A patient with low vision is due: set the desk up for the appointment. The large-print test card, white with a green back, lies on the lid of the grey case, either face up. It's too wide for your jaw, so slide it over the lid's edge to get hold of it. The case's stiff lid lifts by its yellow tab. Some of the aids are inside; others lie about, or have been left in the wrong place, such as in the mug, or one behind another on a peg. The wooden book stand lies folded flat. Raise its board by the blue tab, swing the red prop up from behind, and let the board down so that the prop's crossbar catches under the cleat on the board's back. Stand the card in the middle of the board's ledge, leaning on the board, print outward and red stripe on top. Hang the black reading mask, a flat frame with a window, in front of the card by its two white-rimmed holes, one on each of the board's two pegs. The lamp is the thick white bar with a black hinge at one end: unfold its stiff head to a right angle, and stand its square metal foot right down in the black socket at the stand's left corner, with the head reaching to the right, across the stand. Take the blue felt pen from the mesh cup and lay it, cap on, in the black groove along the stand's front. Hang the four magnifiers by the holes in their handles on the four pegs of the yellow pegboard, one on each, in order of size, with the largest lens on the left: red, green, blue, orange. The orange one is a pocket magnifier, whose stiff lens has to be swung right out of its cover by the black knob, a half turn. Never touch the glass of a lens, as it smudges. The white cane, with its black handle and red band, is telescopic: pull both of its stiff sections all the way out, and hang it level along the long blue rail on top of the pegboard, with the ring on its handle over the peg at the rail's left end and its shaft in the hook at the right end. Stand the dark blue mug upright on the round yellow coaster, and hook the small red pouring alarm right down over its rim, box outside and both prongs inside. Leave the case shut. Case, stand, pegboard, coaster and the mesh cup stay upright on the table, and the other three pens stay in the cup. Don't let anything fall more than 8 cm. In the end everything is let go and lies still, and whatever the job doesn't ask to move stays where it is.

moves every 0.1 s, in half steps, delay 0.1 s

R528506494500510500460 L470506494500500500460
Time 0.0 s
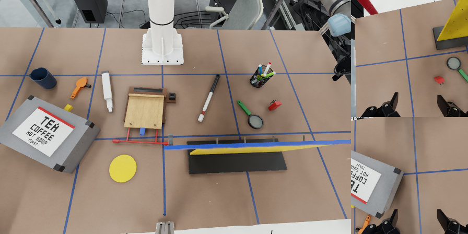C565 R296644329506599490400506499087 L678631355505599487401506511088

R557512487500520502460 L442514491500500500460
R608522476500538502460 L393526480500498500460
R650530468498552504490 L349532472
R683536460500564504461 L318540466502498502471
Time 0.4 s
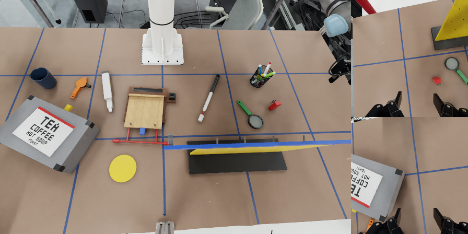C565 R304646327504599490401505510060 L671634354505599487401506510060

R705538457502572504475 L296544463502498502486
R717536454506578504489 L284548462
R723534452508582504489 L278550462
R725532452512584505500 L276552463502498502500
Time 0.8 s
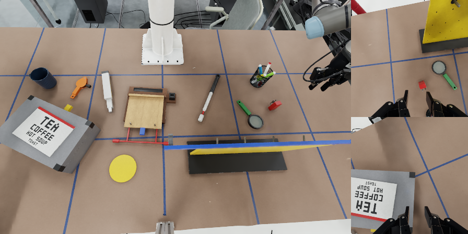C565 R325650323500600491407503536037 L650638349505599488401506510045

R727528453516586505500 L276552463
R729524455520588505500 L274552463502496502500
R727522455526590505500 L274550463
R727522455528592506500 L274550463
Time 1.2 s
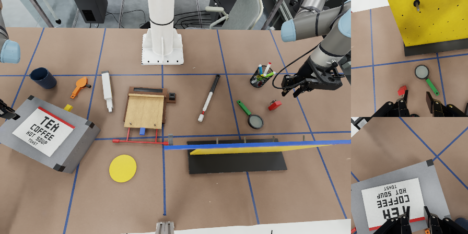C565 R352654316496600498425498566036 L623645345504599489401505509045

R729522455530592504500 L276552463502496502500
R729530457530588504500 L276552463
R729538457530584504500 L276554463
R725552460528576504500 L276554463502498502500
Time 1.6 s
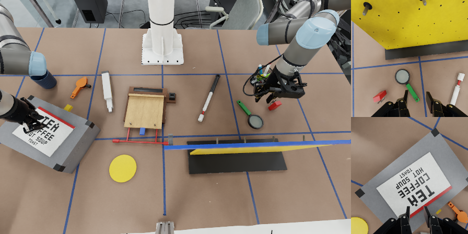C565 R378657311496599511455488589036 L596651340504599489400504507045

R722566462526568503500 L276552463
R714586468522558503500 L276552463502496502500
R708602472518548501500 L276552463
R696612475514540501500 L276552463
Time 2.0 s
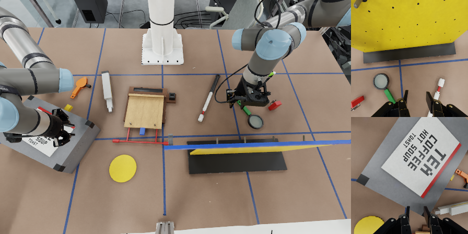C565 R404664306500597523483477596036 L570657335503599490400504507045

R685618478512534501500 L276552463502496502500
R657604483510526501500 L276552463
R631588487508520500500 L274552463
R591560493506512500500 L274550461502498502500
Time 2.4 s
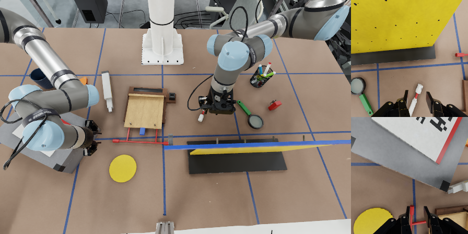C565 R426678303503596528498472596036 L543664331503600491400503505045

R556538497504508500500 L274550461
R532520500 L274550463502498504500
R518510501 L274550463
R510504501 L274550463502496504500
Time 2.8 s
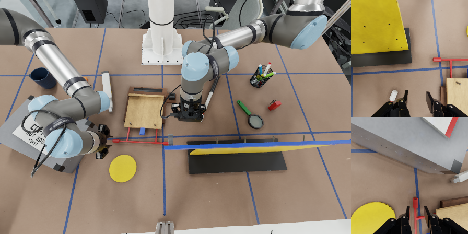C565 R434684302504595530502470595036 L513671325502600492400502504045

R508502500 L274550463
R506500500 L280548464
L288546466502498502500
L319540472
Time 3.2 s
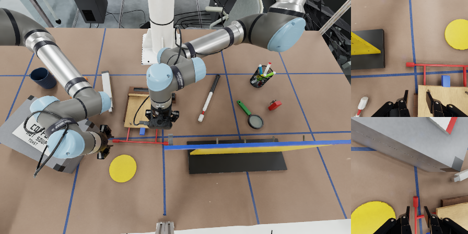C565 R435684302504595530502470595036 L490677321501600492400501503045

L349532478
L397520486
L434512492
L462504496
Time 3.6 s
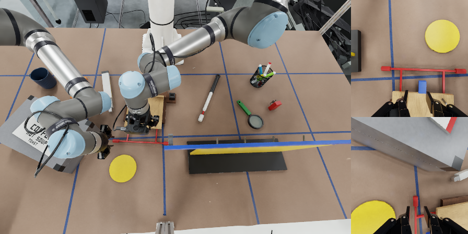C565 R435684302504595530502470595036 L472681318501600493400501502045

L480502499
L488500499
L492498500
L494498502
